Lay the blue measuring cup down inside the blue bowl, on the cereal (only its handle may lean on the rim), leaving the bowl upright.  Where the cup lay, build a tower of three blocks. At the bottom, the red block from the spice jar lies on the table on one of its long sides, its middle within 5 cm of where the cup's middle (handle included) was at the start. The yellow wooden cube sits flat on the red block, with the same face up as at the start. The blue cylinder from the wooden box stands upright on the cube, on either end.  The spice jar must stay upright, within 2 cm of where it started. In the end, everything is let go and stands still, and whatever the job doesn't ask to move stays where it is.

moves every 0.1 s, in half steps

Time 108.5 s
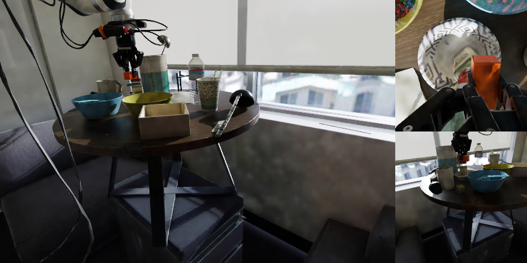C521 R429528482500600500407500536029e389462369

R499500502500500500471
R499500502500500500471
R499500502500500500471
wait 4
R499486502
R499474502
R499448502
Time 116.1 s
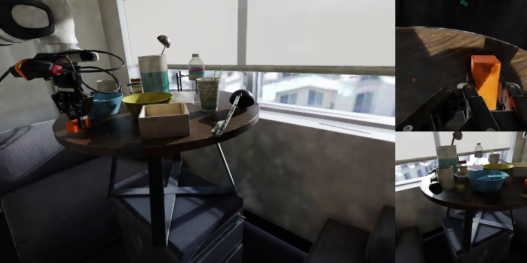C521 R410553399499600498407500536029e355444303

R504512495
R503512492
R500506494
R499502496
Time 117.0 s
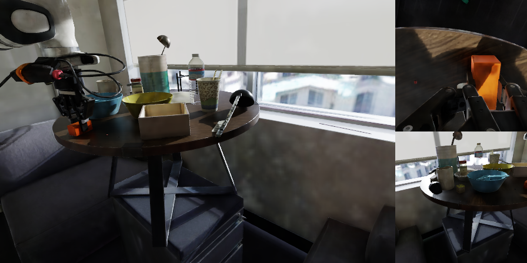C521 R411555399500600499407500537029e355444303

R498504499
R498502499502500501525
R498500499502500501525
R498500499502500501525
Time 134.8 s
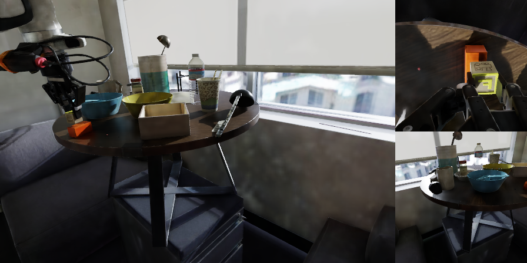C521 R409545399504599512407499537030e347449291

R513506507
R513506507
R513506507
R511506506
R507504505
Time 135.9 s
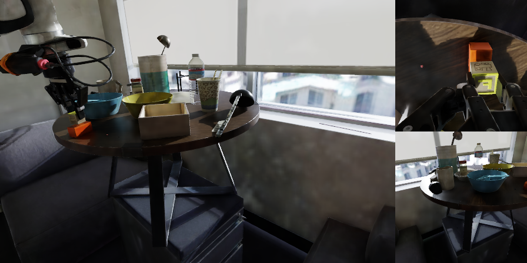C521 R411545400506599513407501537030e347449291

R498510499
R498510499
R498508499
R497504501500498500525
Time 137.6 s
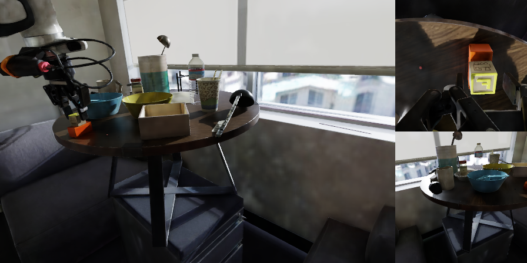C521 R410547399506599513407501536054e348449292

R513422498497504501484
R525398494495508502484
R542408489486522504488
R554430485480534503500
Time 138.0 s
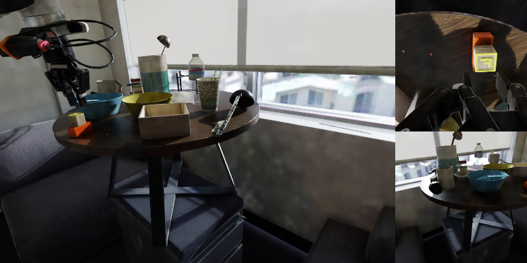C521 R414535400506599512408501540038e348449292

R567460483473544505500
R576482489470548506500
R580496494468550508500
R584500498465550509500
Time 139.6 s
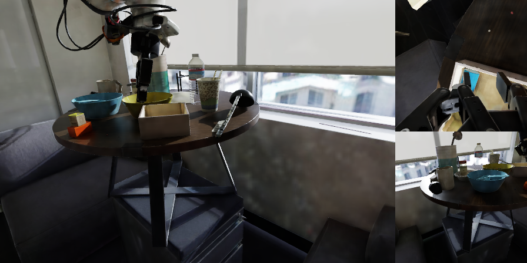C521 R461535393486593465464528589038e385445336

R535494504483526505500
R528494504483526505500
R522494504483526505500
R518496502485526505500
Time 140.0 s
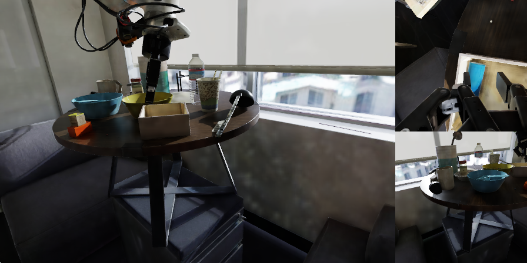C521 R465535393481590461474533590038e391448341

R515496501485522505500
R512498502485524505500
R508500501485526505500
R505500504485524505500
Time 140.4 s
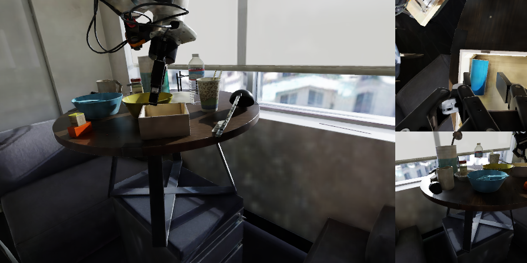C521 R468537393477588458482539590038e396451345

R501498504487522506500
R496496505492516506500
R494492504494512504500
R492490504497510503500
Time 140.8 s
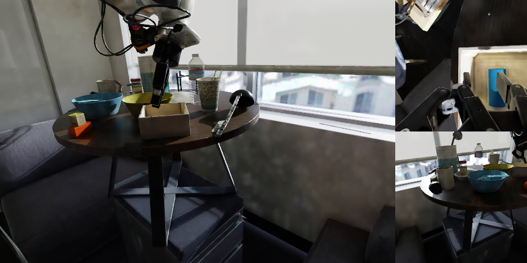C521 R469538393474586456486542590038e398453347

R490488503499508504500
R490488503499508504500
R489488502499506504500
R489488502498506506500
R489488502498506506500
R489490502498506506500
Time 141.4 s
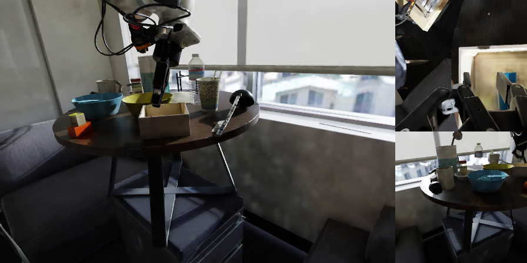C521 R469538393474586456486542590038e398453347

R489490502499506504500
R489490502499506504500
R489490502499506504500
R489490502499506504500
R495494509506506506500
R501500515513504507500
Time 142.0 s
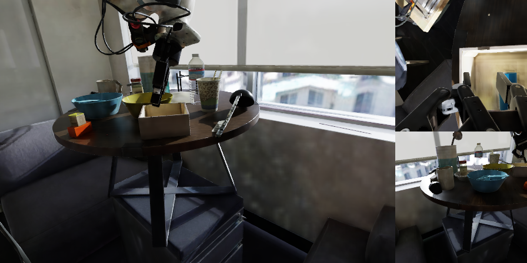C521 R469537393474586457487541590038e399453347

R511508523527500507500
R522518529540496508500
R527524531548494508500
R524526528552492508500
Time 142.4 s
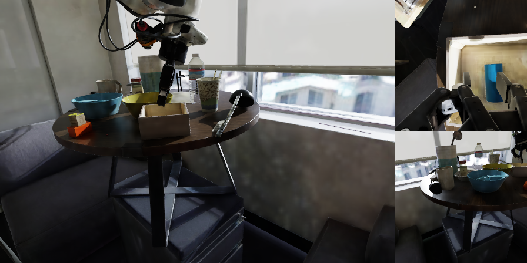C521 R473539397471591471485526596038e400453345

R515526522552492508500
R509524518553492506500
R502530513543492505500
R497534509533494503500
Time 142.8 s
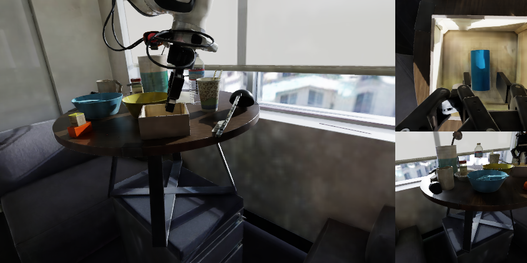C521 R477544400468594491482503598038e401453342

R492528506521496501500
R488530504515496501500
R488526504511498500500
R489526502509498499500
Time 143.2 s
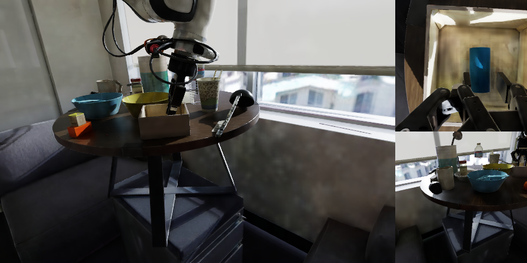C521 R477548401468594495481499598038e401453342

R490524503507498498500
R490518503506498500500
R490516503506500500500
R492518504506500500500
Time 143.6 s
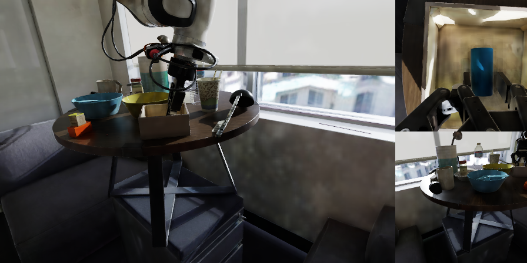C521 R476551400468595495481499598038e401453342

R494522504506500500500
R494520504506498500500
R494516504506498500500
R495512507506498500500
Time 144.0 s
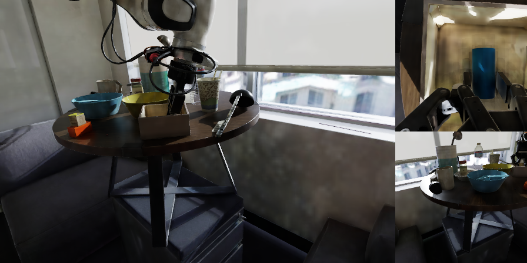C521 R476553400468595495481499598038e401453342

R495508507506500500500
R495506507506500500500
R495506507506500500500
R495506507506500500500
R495506507506500500500
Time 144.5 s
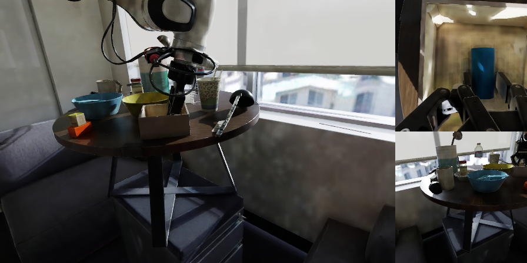C521 R476553401468595496481498598038e401453342

R495504502506498500500
R496502501
hold
R497496497
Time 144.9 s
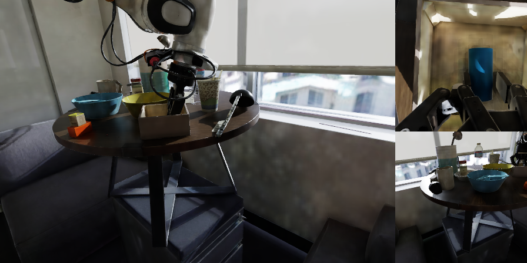C521 R476554401468595497480496598038e401453342

R499494497
R499494497
R499494496
R499494496
R499494497
R497494497
R497494497501500498462
R497494497501500498462
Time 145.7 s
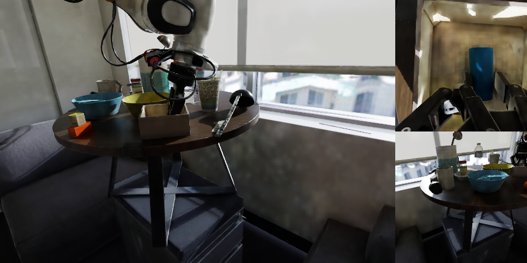C521 R476554401468595497480496598032e401453342

R497494497500500500465
R497494497500500500471
R497494497500500500471
R497494497500500500471
R497494497
R497494497
R497494497
R497494497
R497482497
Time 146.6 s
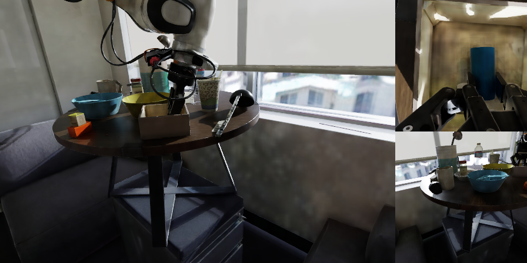C521 R476554401468595498480496598029e401452341

R497472497
R495446496
R495422496
R497402497
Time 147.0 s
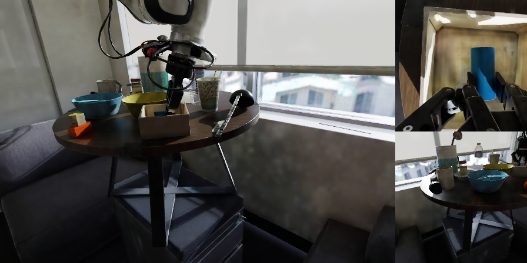C521 R475547401468595498480495598029e399451340

R501394498
R503422499
R504456499
R504486501
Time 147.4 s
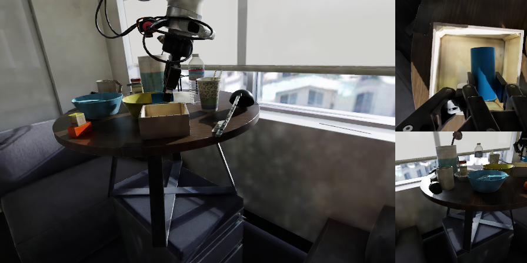C521 R475535401469595499479494598029e396449338

R504500501
R504502501
R508502503
R507502505
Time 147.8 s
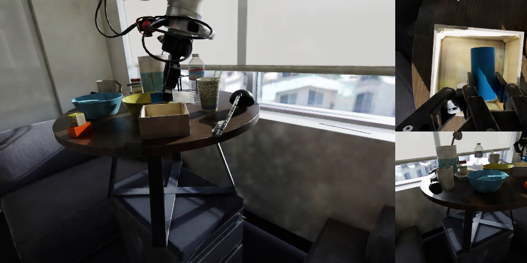C521 R475535400469595498479495598029e396449338

R507502505
R507502505
R509502505
R509502505
R509502505
R507502505
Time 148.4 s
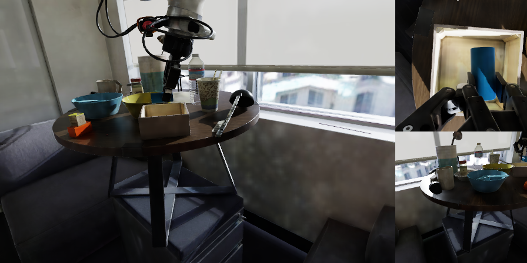C521 R475535401468595498480495598029e397450339

R508502503
R506502502
R506500502
R504500501
R504500501
R504498501498504493490
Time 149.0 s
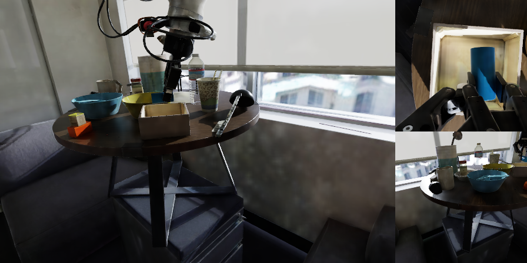C521 R475536401468595498480495598029e397450339

R504494501499506485490
R496490501498508470490
R485484499496510456490
R462480493495512449490
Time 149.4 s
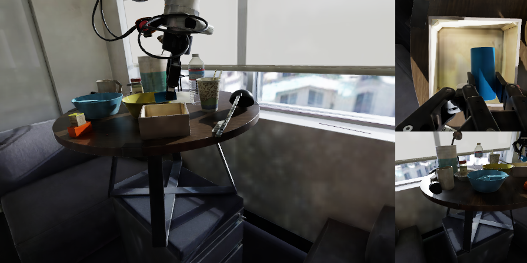C521 R477535402479598499485498599029e392448337

R442476490496512446490
R421476485497512444490
R410478479497512442490
R398482477497510444490
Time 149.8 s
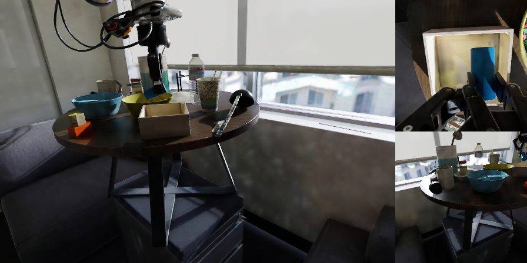C521 R469531403503600496492504600029e377443328

R392484475498510444490
R411490477501506456490
R411490475501508454490
R413490476500508451490
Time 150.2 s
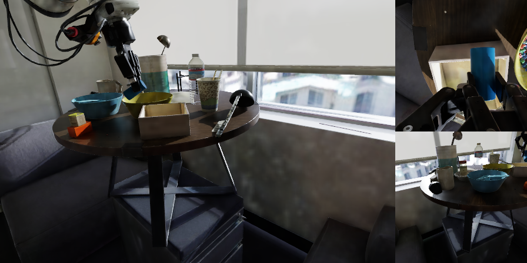C521 R456528402524597494499506600029e360442319

R414488480498510444490
R413486482499510442490
R416486481500510441490
R423484479500510441490
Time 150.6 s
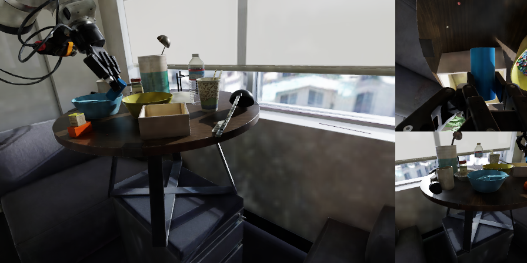C521 R443527402546588490507508599029e345445312

R428484477500510441490
R431482478498510440490
R430480477498510440490
R426476476496510439490
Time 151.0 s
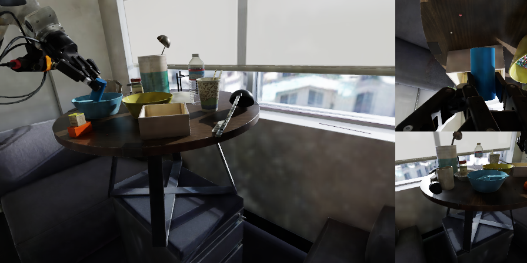C521 R430526402567573486515505599029e332450307

R424474475496512439490
R422474475496512439490
R433478479496512439490
R445482481495512441490
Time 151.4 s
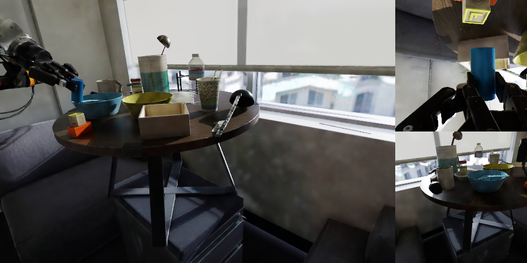C521 R416524400582553480523502597029e321457305

R465492485495510447490
R479500488495508454490
R496510494496504469490
R505514498497502480490
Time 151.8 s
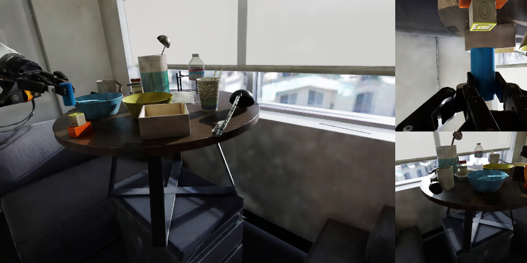C521 R411526398590536475528498596029e315461307

R509514499498500489490
R511512500497498490490
R508512503496496492490
R507514505496496494490
